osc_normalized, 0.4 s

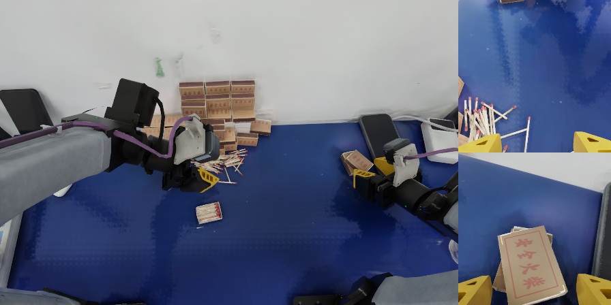R 281 -331 34, 79 34 -51, 41 -91 3, 50. L 260 10 102, -2 -83 -55, -100 1 2, 39. Camera 30 -2 604, 46 -4 -89, -4 -100 2

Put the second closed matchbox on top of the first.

[0.000, -0.004, 0.011, -0.021, -0.007, -0.001, -0.08, 0.000, 0.000, 0.000, 0.000, 0.000, 0.000, 0.14]
